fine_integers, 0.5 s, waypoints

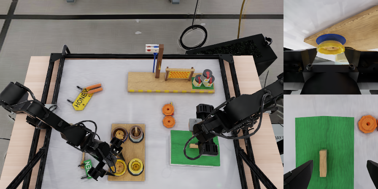R -103 -208 202, 2 26 -97, 100 -5 0, 67. L -201 102 40, -38 -58 -72, 83 -56 0, 68. Camera -314 8 1000, 43 -1 -90, 0 -100 1
-10284,-20783,20152,-21337,-20340,-2876,6727,-20134,10212,3981,23184,12359,-9289,6762

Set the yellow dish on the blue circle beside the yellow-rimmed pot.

-10294,-20770,20168,-21375,-20392,-2888,6828,-20134,10212,3381,23078,12327,-9481,6373
